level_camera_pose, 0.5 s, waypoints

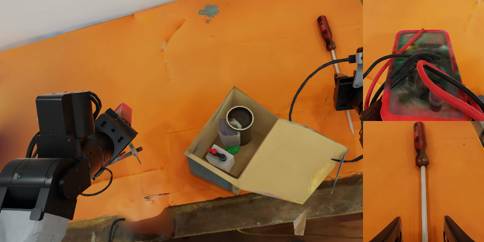R 257 661 312, -4 59 81, 100 0 6, 39. L -241 506 154, -11 87 48, 75 -25 62, 66. Camera 713, -19 93 32, 98 20 0
R564665328496559581600500506039 L440627288489587548575475562066

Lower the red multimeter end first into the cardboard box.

R564665328496558581600500506039 L490607284538591516557463574046
